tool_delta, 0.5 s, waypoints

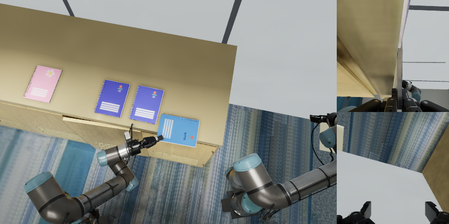R 783 1349 475, -7 88 47, -99 -2 -10, 87. L -39 1346 354, 94 0 34, 0 -100 0, 9. Camera 1753, 0 94 35, 100 0 0

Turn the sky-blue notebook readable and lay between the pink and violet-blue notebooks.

R500500500500500500501 L500517503500500500491
